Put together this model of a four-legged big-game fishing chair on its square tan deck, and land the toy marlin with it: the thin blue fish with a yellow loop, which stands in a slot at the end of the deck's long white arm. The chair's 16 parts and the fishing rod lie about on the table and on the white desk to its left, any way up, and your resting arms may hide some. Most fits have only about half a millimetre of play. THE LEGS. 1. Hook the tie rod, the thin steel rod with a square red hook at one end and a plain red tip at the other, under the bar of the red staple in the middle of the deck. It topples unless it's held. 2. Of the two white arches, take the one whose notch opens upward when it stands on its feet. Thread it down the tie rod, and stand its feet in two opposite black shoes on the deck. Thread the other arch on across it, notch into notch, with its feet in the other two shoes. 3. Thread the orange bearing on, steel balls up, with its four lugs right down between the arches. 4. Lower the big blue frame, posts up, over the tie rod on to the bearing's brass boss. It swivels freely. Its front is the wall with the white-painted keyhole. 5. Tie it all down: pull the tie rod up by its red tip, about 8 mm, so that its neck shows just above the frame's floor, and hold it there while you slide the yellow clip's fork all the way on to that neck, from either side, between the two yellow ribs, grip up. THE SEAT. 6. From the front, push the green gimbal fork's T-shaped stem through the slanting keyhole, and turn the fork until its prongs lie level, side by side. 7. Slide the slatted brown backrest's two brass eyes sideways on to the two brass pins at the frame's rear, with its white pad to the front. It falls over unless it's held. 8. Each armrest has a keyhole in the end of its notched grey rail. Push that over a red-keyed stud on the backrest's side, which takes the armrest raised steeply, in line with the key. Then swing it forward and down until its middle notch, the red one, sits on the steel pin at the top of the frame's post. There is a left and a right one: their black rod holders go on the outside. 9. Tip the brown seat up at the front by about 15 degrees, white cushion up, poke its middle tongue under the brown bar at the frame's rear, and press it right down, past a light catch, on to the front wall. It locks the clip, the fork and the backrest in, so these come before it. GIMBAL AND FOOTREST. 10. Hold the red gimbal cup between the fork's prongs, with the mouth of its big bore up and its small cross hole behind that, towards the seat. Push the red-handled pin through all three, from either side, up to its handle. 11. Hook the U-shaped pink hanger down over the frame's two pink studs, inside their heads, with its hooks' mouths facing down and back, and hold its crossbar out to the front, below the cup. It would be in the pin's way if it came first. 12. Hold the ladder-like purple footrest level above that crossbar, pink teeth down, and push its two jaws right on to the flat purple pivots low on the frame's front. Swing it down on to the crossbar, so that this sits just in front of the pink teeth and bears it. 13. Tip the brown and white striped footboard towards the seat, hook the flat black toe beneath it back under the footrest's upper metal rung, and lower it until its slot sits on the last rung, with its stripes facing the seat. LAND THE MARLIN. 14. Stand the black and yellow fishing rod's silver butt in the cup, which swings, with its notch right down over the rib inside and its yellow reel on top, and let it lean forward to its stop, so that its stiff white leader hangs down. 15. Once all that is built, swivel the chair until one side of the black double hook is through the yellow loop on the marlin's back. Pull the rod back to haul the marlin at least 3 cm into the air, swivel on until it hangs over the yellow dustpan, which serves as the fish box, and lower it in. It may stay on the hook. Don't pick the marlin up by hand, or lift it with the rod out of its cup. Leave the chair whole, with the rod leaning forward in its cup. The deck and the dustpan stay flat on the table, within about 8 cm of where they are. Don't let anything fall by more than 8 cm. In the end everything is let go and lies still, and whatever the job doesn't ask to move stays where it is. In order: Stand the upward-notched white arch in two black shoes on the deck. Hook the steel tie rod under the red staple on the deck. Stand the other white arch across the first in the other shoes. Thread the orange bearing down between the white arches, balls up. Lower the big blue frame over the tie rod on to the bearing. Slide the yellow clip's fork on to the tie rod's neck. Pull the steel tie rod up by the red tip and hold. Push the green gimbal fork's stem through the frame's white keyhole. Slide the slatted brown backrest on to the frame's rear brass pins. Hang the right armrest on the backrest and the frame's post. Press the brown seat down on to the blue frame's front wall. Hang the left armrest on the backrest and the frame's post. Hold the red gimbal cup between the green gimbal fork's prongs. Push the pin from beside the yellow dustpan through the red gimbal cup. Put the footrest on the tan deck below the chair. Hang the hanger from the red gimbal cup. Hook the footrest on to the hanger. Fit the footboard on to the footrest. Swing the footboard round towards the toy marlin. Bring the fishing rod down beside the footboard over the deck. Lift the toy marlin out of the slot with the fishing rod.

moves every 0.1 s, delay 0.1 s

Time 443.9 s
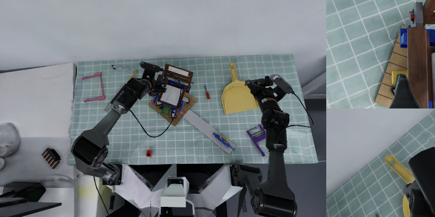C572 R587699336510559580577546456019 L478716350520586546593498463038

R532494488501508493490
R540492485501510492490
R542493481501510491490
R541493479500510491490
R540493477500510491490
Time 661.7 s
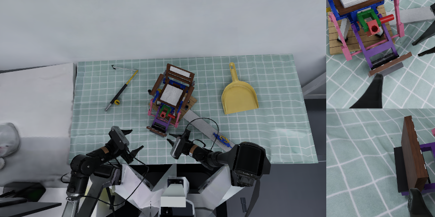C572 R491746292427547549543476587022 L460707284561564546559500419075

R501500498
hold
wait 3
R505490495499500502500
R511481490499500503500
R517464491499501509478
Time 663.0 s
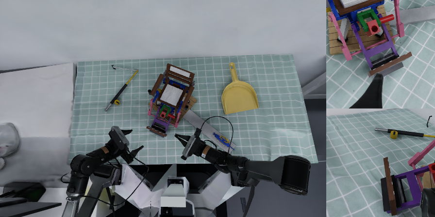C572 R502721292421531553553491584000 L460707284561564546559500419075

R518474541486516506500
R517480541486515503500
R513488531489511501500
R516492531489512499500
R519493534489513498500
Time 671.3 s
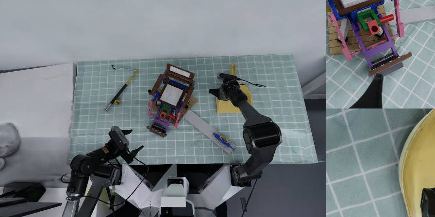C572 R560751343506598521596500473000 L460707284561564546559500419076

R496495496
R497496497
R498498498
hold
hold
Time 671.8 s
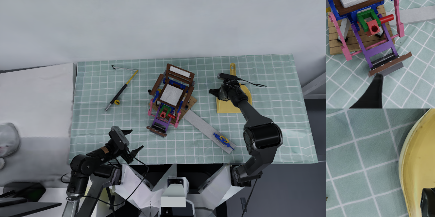C572 R559750343505598520596501474000 L460707284561564546559500419076

hold
R500489498501498501500 L498505505499501503500
R501477497503497502500 L496510511498501506500
R504465496507496503500 L495515515496502510460
R507460496511496503500 L494517518496502512460
R511462495512496503500 L493516520498502513460
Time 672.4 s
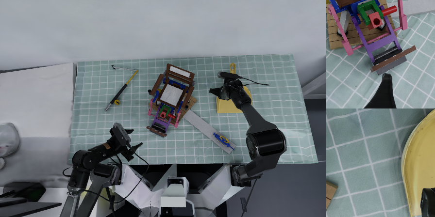C572 R559739342501596527598505479000 L459711287557572540557501418042

R513463494513496502500 L493518521498503513460
R513462494515496502500 L494519522498504514470
R512465495514496502500 L495518521498505513489
R512465494516496501500 L496520521499506514500
R513465492517496500500 L496523522500507515500
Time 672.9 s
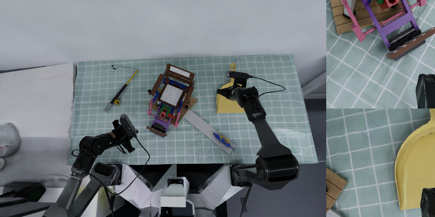C572 R563723339495589545599511487000 L457719295545583533552506415000

R512470493515497499500 L497520520500506514500
R513469492516498498500 L498522521500507514500
R514467490518498498500 L500525522500509515500
R512473491515498498500 L500521518501507512500
R512471489517498497500 L501524519501509512500
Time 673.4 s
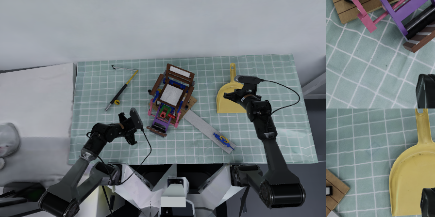C572 R566711334494578562599512494000 L456729301532591526542511410000

R513469487518499496500 L503528520501510513500
R512476490515500496500 L503523517502509511500
R511477490515500495500 L504526516502510510500
R511477489515500495500 L506530516502510510500
R511480489514500495500 L506528515502509509500
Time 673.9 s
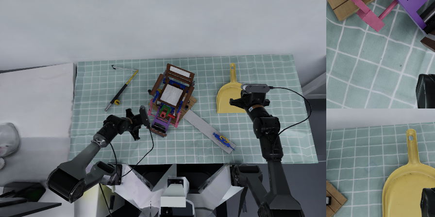C572 R570699328496563578600506500000 L457742307519596520528515405000

R510481490513501495500 L506528513502508506500
R510483490512501495500 L505528512502505504500
R508488494509501497500 L507520505502504502500
R507494498505501498500 L508511498502503501500
R504498502 L507505492
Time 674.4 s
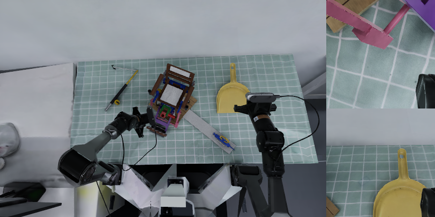C572 R572692324499552586600501501000 L460751311515597521520517404000

R504500503 L507503489
R504500502 L511503484500505501500
R504500502 L516502481500508501500
R503501502 L520501479501511501500
R502501502 L522501478501512501500
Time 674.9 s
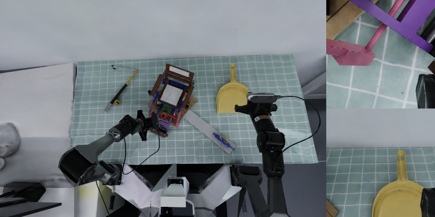C572 R573692324499551586600501500000 L466752306516597520513518402000

L522501479501513501500
L522501479500513501500
L523501481499512501500
L523502481499511501500
L524503483499511502500
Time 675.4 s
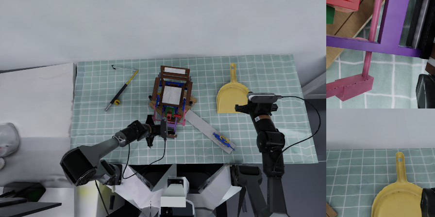C572 R573692324500550587600501500000 L476751300520596519499519402000

L524503483499511502500
L523503485499510502500
L519504486499509502500
L515504487499508503500
L507504489499506503500
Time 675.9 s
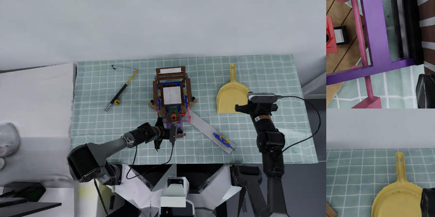C572 R573692324500550587600501500000 L487751297524596517487521403000

L505505489498505503500
L504505490498504503500
L505505489498504503500
L506504489498504503500
L505504489498504503500
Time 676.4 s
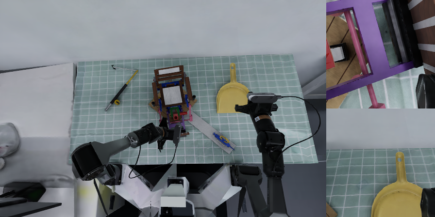C572 R573692324500550587600501500000 L490751297525595517484521404000

L505504489498504504500
L502505489498503504500
L499505489498503504500
L497505489498503503500
L497505489498502503500
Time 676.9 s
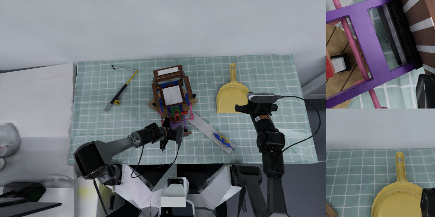C572 R573692324500550587600501500000 L493750297525595517482521404000

L497505489498502503500
L497505489498502503500
L497505490498502503500
L497505490498502503500
L497504490497502503500
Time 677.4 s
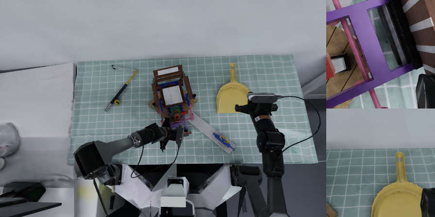C572 R573692324500550587600501500000 L493750297524595517482522404000

L497504490497502503500
L496505490497502503500
L496504491498501502500
L496504491498501502500
L496504491497501502500
L496504491497501502500
L496504491498501502500
L506504490498503502500
L516504490497505502500
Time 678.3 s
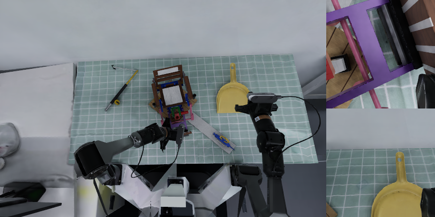C572 R573692324500550587600501500000 L493750297524596517481522404000

L524504490498506502500
L526503491498507502500
L527503492498506502500
L527503493498505502500
L529502495498505502500
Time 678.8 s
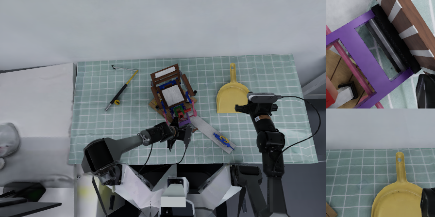C572 R573692324500550587600501500000 L504751297524596515475521405000

L530502496498504501500
L531501498498504500500
L532501499499504500500
L533501501499504499500
L534501502499503498500
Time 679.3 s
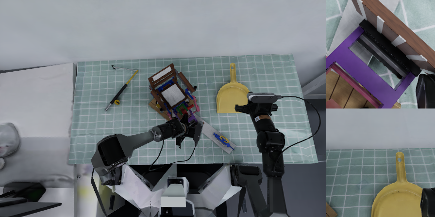C572 R573692324500550587600501500000 L514751300521597514472519406000

L535501504499502498500
L535500506
L535500508499501497500
L536500509499501496500
L536500512499500496500
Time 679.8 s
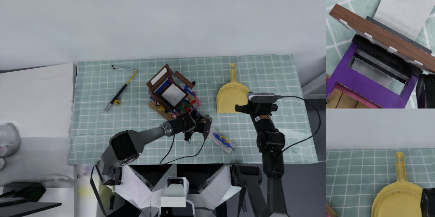C572 R573692324500550587600501500000 L522751305519597513471518406000

L536500514499499495500
L535499515500499495500
L534499517500499494500
L532499516500499494500
L531499516500499494500
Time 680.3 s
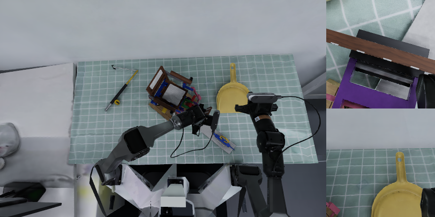C572 R573692324500550587600501500000 L531751314517598513472517405000

L527499512500499493500
L524499508500499493500
L521499504500500493500
L519499502501500493500
L515499495501500492500
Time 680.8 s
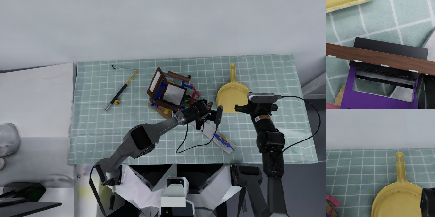C572 R573692324500550587600501500000 L533751317516598513473517405000

L512500490501500492500
L510494490501500493500
L510488490500500494500
L510484491500500494500
L511485492500500494500
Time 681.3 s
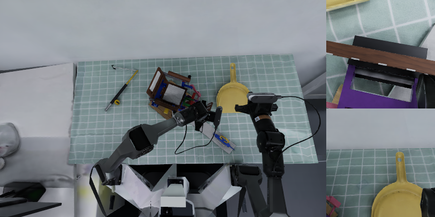C572 R573692324500550587600501500000 L533751316517598513474518405000

L510483493500500494500
L510482493500500494500
L510480494500500494500
L510479495501500494500
L509478496501500493500
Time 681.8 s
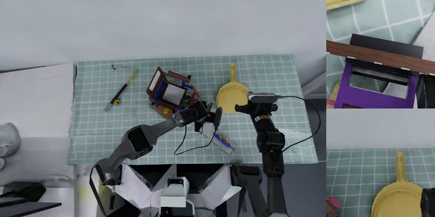C572 R573692324500550587600501500000 L532749314516598512473516405000

L510478498501500493500
L510481500501500493500
L510484501502499494500
L510484502502499494500
L510484503502499494500
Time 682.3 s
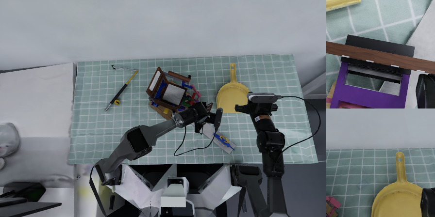C572 R573692324500550587600501500000 L532748313517598511473515405000

L510484504502499493500
L509486504502500494500
L508489504502500495500
L506493504502500496500
L505496503501500497500
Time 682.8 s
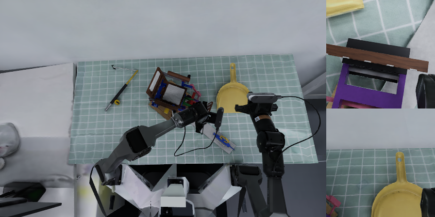C572 R573692324500550587600501500000 L534745312521597512474517405000

L501498503
L494503505
L492504506500499503500
L492504505500499503500
L493504504
L493504503
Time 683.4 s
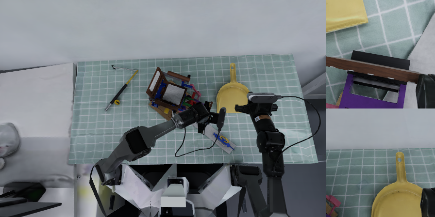C572 R573692324500550587600501500000 L536743312524596512474518405000

L495503502
L497503501
L498503500
L499502500
L500502499
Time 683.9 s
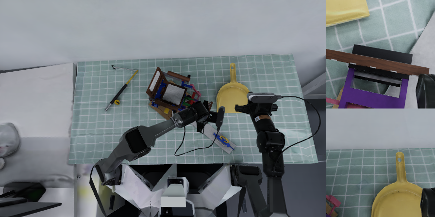C572 R573692324500550587600501500000 L535743313523597512474518405000

L500502499
L500502499
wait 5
L497489503501499499500
L495478507502498497500
L489461518504494494529
L485447528505491490529
L479442536506489488520
L476442539506488488500
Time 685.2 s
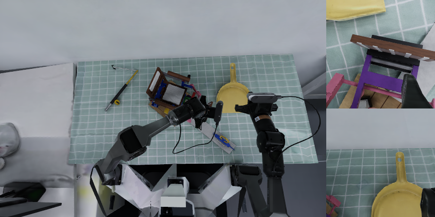C572 R573692324500550587600501500000 L531731320529594518482524405028

L473444540506487488500
L471446539506486488500
L468447539506486487500
L466447539506485487500
L468454534506487488500
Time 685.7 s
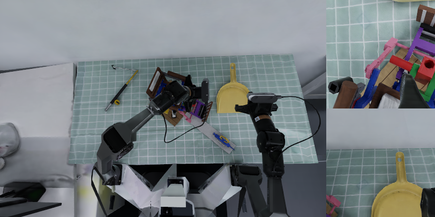C572 R573692324500550587600501500000 L518712337535588531503533405028

L471462530505488489500
L473466527505489490500
L484476517503492492500
L482479517503492493500
L477480519503491493500
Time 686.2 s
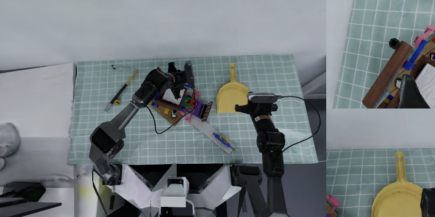C572 R573692324500550587600501500000 L507703347537584540518536408028

L471478523503489492500
L479481518503491493500
L478486517502491494500
L474489518502491494500
L468490522502489494500
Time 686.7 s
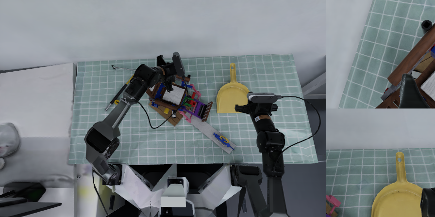C572 R573692324500550587600501500000 L496699355535581546531537412028

L476491517502491495500
L477495516501491495500
L474500517500491496500
L468503520499489496500
L476500516500492496500
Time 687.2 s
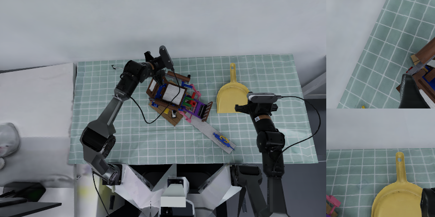C572 R573692324500550587600501500000 L483700362530581550543535417028

L477505514499492496500
L476511515498491497500
L471516517497490497500
L479511514499492497500
L479515512498492497500
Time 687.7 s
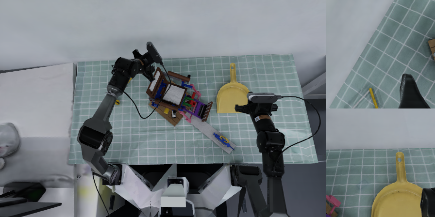C572 R573692324500550587600501500000 L473705367525583550551532420028

L477518512497491498500
L473524514496490498500
L480517512497492498500
L480519510497493498500
L477521510497492497500
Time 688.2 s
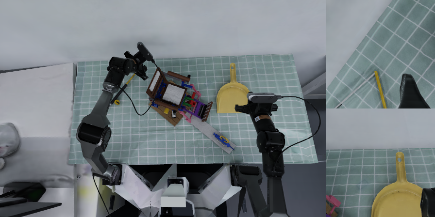C572 R573692324500550587600501500000 L463713371520586547559528424028

L474527510495491497500
L480519509497493498500
L481521507497493498500
L479523506496493498500
L476529506495491498500
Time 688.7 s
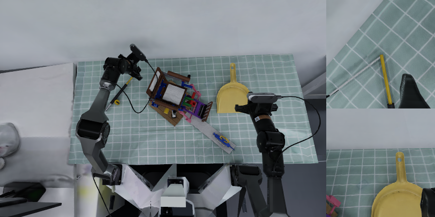C572 R573692324500550587600501500000 L453722373516589543566523428028

L482522505497493498500
L483523504497493498500
L481525504497493498500
L478531504495492498500
L483523503497493498500
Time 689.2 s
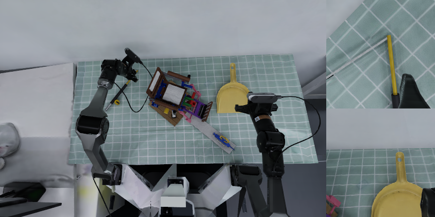C572 R573692324500550587600501500000 L443735374512593536572517433028

L485524502497494498500
L487523502498494497500
L487525501497494497500
L488523501497495498500
L492515502499496499500
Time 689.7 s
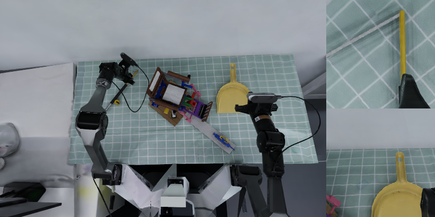C572 R573692324500550587600501500000 L438745373510595531576513437028

L495512503500497499500
L497511503501497498500
L496511503501497498500
L497510503
L498509503
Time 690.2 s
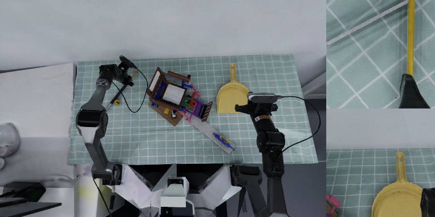C572 R573692324500550587600501500000 L435751373510595529578511439028

L498508503501498499500
L498508503
L498507503
L499504503
L499501503
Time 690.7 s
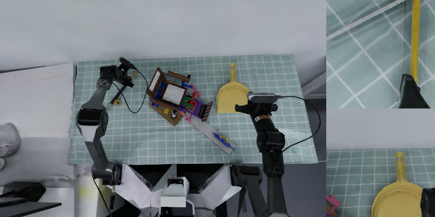C572 R573692324500550587600501500000 L435754373509595529579510439028

L500499503
L500499503
L500499503
L500500502
hold
hold
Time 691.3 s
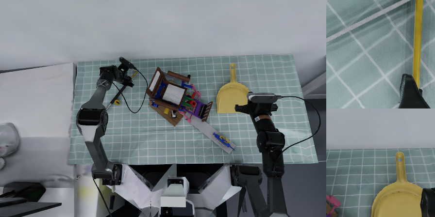C572 R573692324500550587600501500000 L435754373510595530579511440028

hold
hold
L501507503499500500500
L502514505
L503516507
L504513508
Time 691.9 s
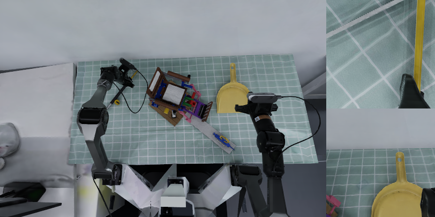C572 R573692324500550587600501500000 L435758373510596528580509440028

L503508509
L503506509
L503505508
L504504508
L504504508
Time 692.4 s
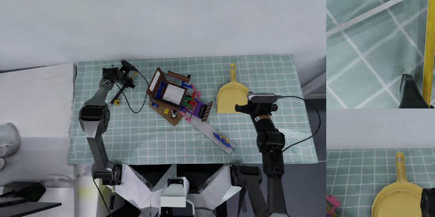C572 R573692324500550587600501500000 L434763374510596528580509441028

L504504508
L504502506501500499471
L504499505501500499471
L504497505501501500485
L503496505502501500494
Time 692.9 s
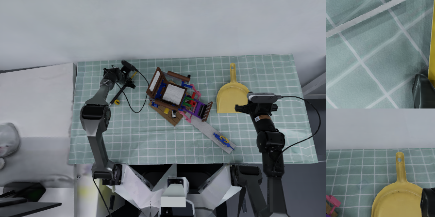C572 R573692324500550587600501500000 L435765375510596528580509441006

L503497504501501500494
L503497503501501500494
L503498502
L503498501
L502499500
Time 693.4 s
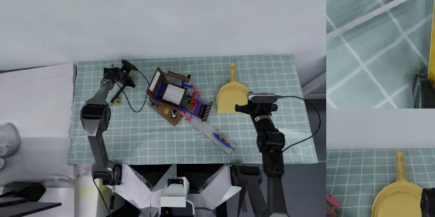C572 R573692324500550587600501500000 L435764376510595529580509441006

hold
hold
hold
hold
hold
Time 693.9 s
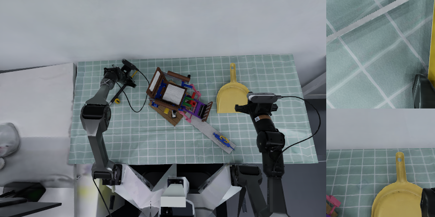C572 R573692324500550587600501500000 L436764376510595529580509441006

hold
hold
hold
hold
hold
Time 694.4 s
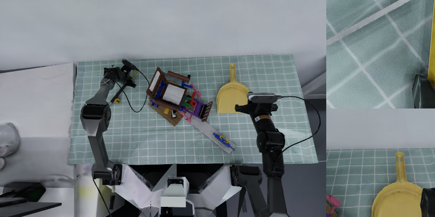C572 R573692324500550587600501500000 L436764376510595529580509441006

hold
hold
hold
hold
hold
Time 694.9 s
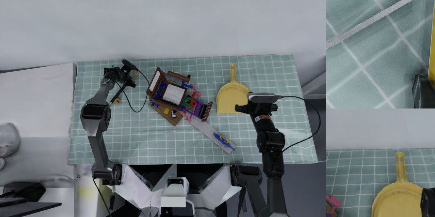C572 R573692324500550587600501500000 L436764376510595529580509441006

hold
hold
hold
hold
hold
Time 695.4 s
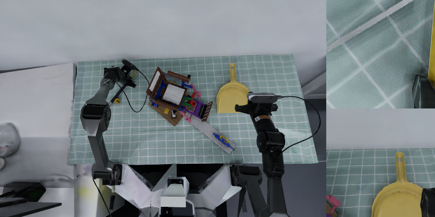C572 R573692324500550587600501500000 L436764376510595529580509441006

hold
hold
hold
hold
hold
